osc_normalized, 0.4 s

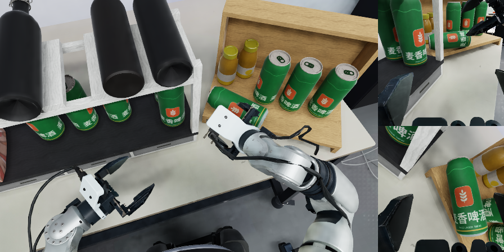R 357 -131 163, 80 15 -58, 52 -67 54, 85. L 271 89 147, 58 -82 -5, -82 -58 2, 85. Camera 64 9 681, 49 -8 -87, -16 -99 0

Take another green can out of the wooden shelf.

[0.076, -0.220, -0.059, -0.221, 0.246, -0.099, -1.00, 0.000, 0.000, 0.000, 0.000, 0.000, 0.000, -1.00]
